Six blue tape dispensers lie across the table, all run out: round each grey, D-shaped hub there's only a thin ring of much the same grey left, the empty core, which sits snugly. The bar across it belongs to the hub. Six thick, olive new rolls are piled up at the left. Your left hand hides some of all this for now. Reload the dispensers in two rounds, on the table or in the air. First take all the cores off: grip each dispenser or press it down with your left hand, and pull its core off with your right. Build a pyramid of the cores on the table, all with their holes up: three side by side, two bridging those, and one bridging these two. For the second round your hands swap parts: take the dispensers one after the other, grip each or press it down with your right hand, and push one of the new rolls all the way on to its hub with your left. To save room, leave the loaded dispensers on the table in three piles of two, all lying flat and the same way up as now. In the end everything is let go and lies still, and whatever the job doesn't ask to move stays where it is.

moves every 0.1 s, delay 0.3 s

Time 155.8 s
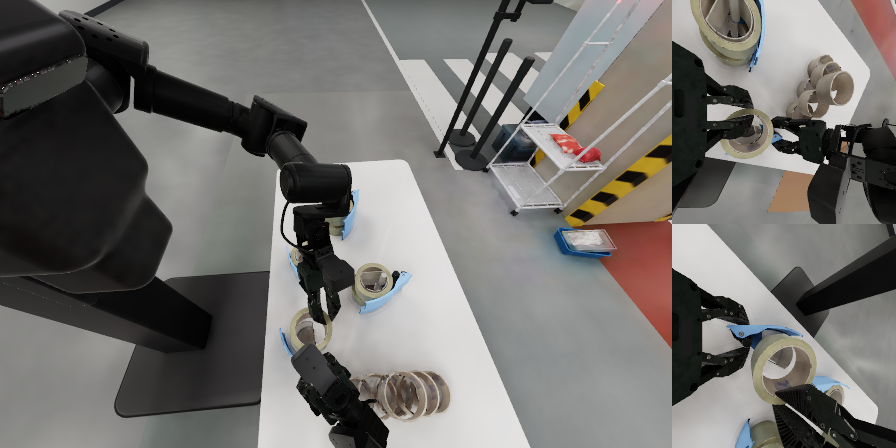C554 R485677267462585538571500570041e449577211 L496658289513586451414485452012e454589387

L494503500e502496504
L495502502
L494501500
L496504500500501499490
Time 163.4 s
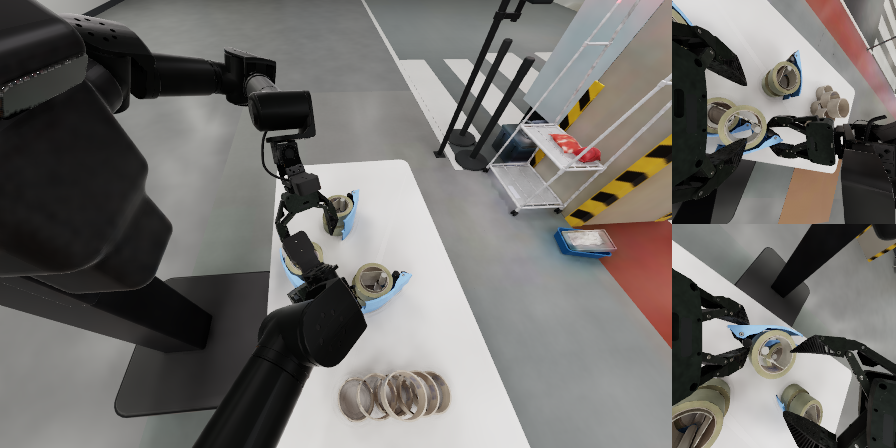C554 R479655314469585542581501558041e455575217 L489642330526582450412499452095e434577429

R499509508e498511506
R499503504
R502498503
R501498502
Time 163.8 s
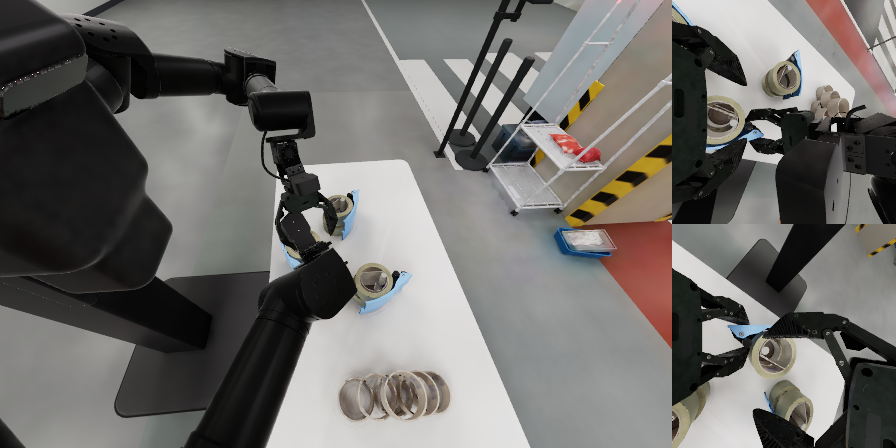C554 R477658324469585543582500558041e459578224 L489642330526582450412499452095e434577429

R500498502
R500498502
R500498502
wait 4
R501506499 L499496514
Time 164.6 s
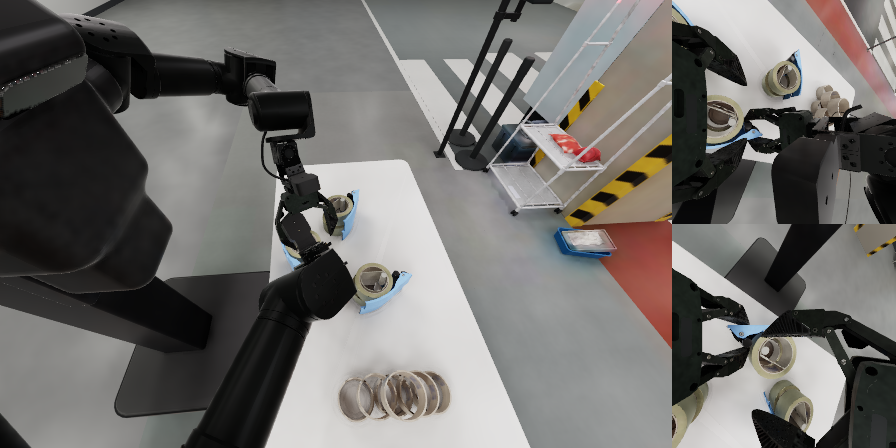C554 R478658325470585543582500557041e458580225 L489642330526582450412499452095e433577430

R502513498 L498493529
R501515497 L499489546
R499513498 L498486554
R500507499499500500517 L498485558
R500503498499500501517 L497485556
R500501498500500501516 L498487548
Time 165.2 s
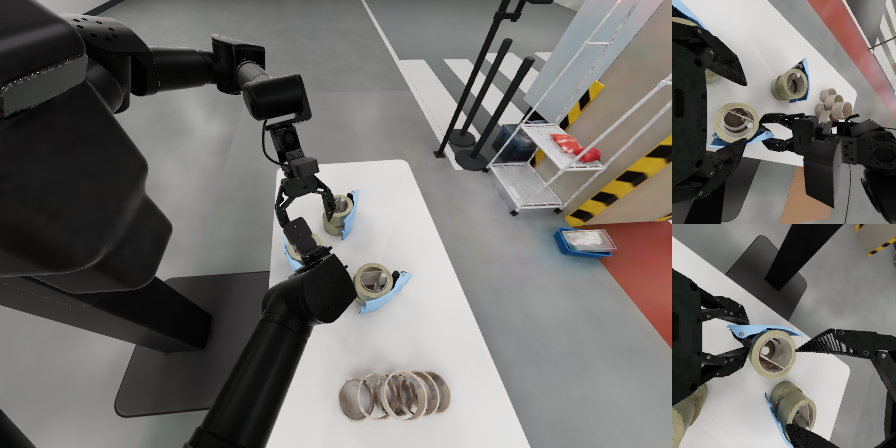C554 R478661325470585544582499558041e458581225 L487640344525582449412498453095e425571437

R501501498499501500507 L499489541
R507484488 L499492530
R513466479 L500494524
R518458470500501499538 L500497513
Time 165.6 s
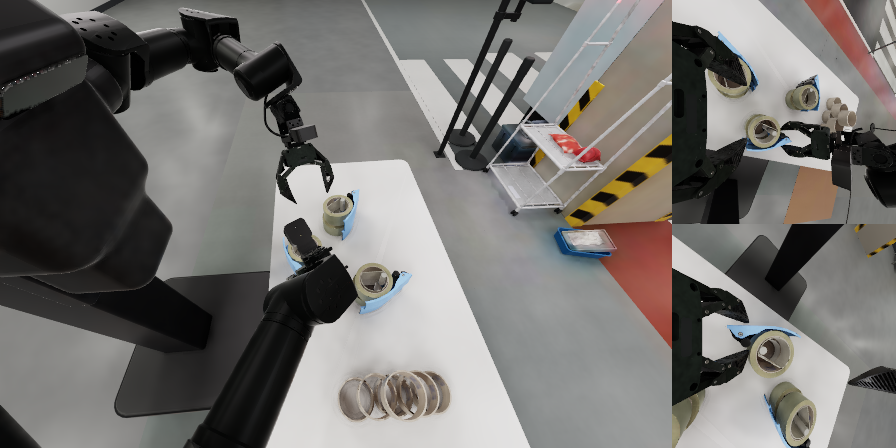C554 R478662325469584544582500558056e458581225 L486634365526582450412498452095e409561446

R514460465500501499538 L501499506
R508468464500501500531
R505475467500501500513
R502483473
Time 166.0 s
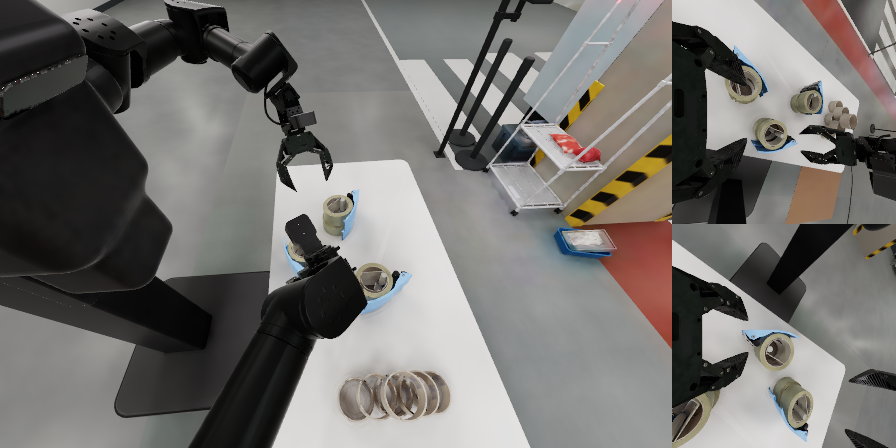C554 R481649317469585543582500558073e457575219 L485632373526582450412499452095e403557448

R502487479
R501493489e494500493
R501498495e497503498
R499502498
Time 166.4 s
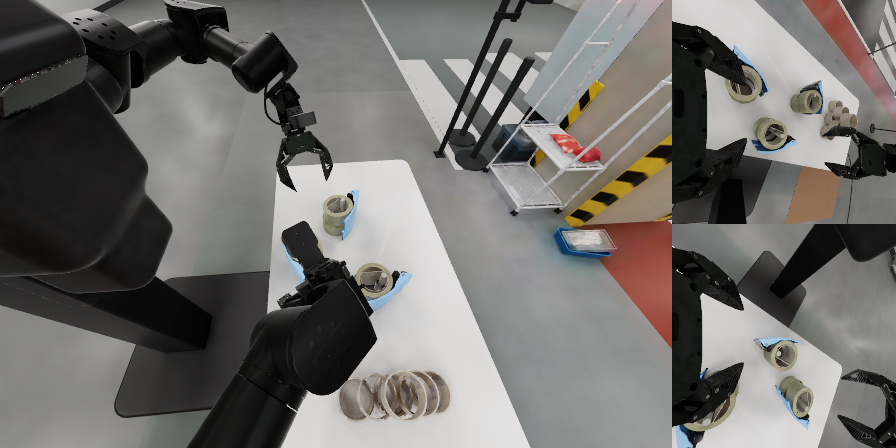C554 R483640306469584544582500558095e452569211 L485632373526582450412499452095e403557448

R499502498
R500501498
R500501498
R500501498
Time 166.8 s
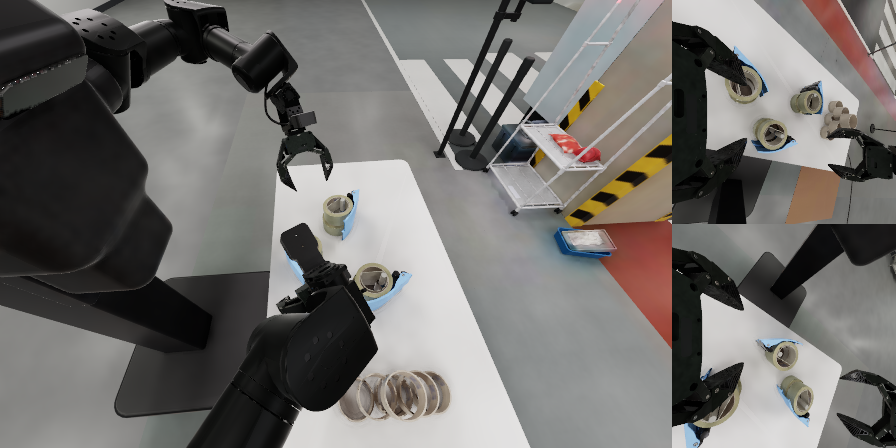C554 R483639305469584544582500557095e451569209 L486632373526582450412499452095e403557448

hold
hold
hold
hold
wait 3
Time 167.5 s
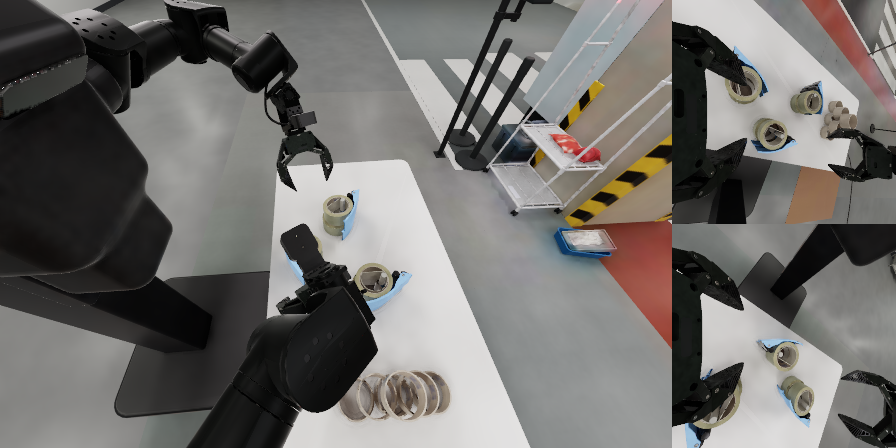C554 R483639304469584544582500557095e451569209 L486632373526582450412499452095e403557448

hold
hold
hold
hold
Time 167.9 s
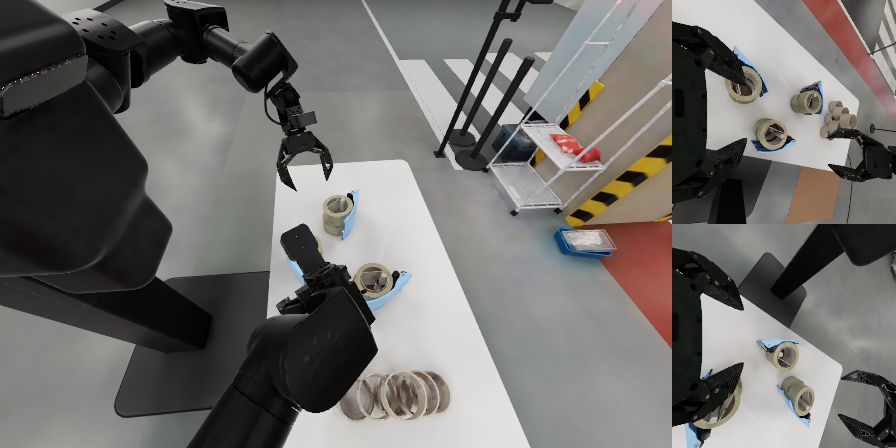C554 R483639304469584544582500557095e451569209 L486632373526582450412499452095e403557448

hold
hold
hold
hold
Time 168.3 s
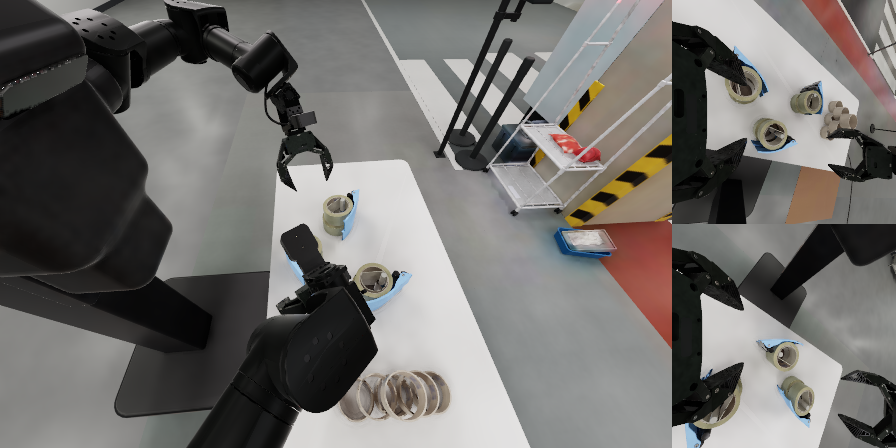C554 R483639304469584544582500557095e451569209 L486632373526582450412499452095e403557448

done
